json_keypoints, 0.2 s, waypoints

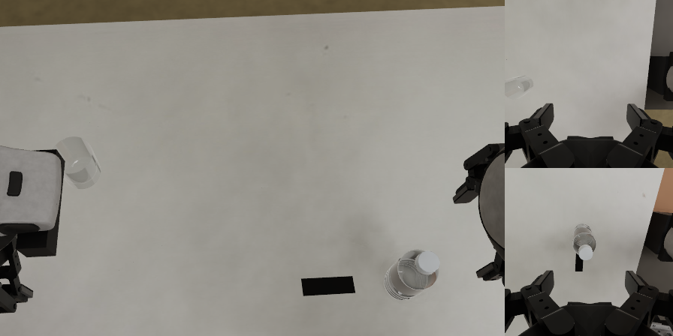R 336 -267 290, -5 17 -98, -100 -8 4, 85. L 333 238 317, 0 -1 -100, -100 0 0, 85. Camera 141 1 927, 42 -2 -91, -5 -100 0
{"right": {"points": [341.9, -287.0, 408.2, 388.2, -263.0, 288.0, 283.6, -271.1, 292.0]}, "left": {"points": [332.8, 239.1, 436.7, 280.9, 238.2, 316.5, 385.9, 237.7, 317.0]}}

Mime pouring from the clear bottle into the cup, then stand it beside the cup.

{"right": {"points": [362.2, -317.0, 377.2, 402.2, -274.3, 260.0, 298.6, -289.4, 266.1]}}
